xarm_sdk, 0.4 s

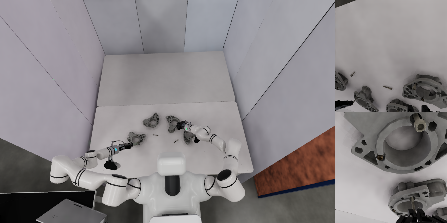R 501 -71 72, 53 42 -73, -62 78 0, 8. L 326 270 143, 47 -48 -74, 26 88 -40, 19. Camera -110 17 1386, 48 -1 -88, -3 -100 -1
right.set_servo_cartesian([501.1, -71.4, 71.7, -180.0, 42.9, -141.7])
right.set_gripper_position(111)
left.set_servo_cartesian([325.7, 270.1, 142.8, -151.8, 32.6, 179.6])
left.set_gripper_position(254)

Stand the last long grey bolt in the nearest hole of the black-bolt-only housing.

right.set_servo_cartesian([501.3, -70.3, 61.8, -180.0, 43.0, -141.6])
right.set_gripper_position(0)
left.set_servo_cartesian([325.6, 270.0, 142.7, -151.8, 32.6, 179.6])
left.set_gripper_position(266)
